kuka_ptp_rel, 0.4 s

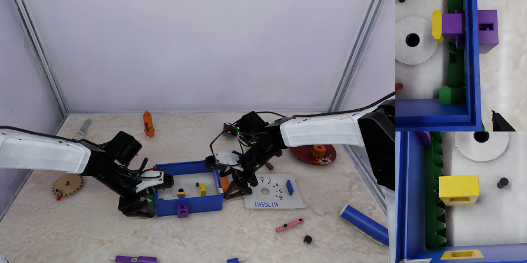R joints 35 116 80 -34 -29 -54, 309 -70 62, -6 57 -82, 100 9 -1, 77. L joints -36 98 53 -24 22 44, 253 142 47, 4 -50 -86, -99 -11 2, 54. Camera -169 10 665, 77 0 -64, 0 -100 0

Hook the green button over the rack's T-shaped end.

R: PTP_REL {A1 -0.11, A2 -1.81, A3 2.64, A4 -4.62, A5 -0.04, A6 -0.15}
R: GRIP(77.3)
L: PTP_REL {A1 -0.09, A2 -0.29, A3 -0.10, A4 -0.18, A5 -0.03, A6 -0.08}
L: GRIP(55.6)
